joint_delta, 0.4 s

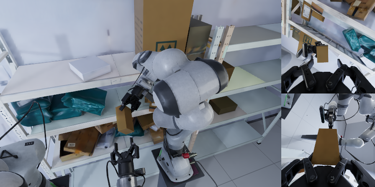R joints -21 -42 27 -164 60 85 131, 196 -130 277, -38 71 -60, -26 54 80, 85. L joints 7 -53 -130 -131 51 98 0, 53 -86 223, 95 -15 28, 26 85 -46, 88. Camera -445 -17 907, 76 -25 -61, -31 -95 0

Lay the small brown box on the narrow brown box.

R489517498497498493488460 L509499503520511507514499
